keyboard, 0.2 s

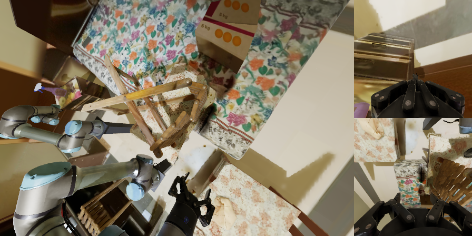R -44 454 -191, 25 88 40, -82 -3 58, 87. L -1809 994 249, -32 83 45, -81 0 -58, 0. Camera 1458, -27 96 10, 96 27 0

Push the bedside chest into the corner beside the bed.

L> a1 r2 w1 e1
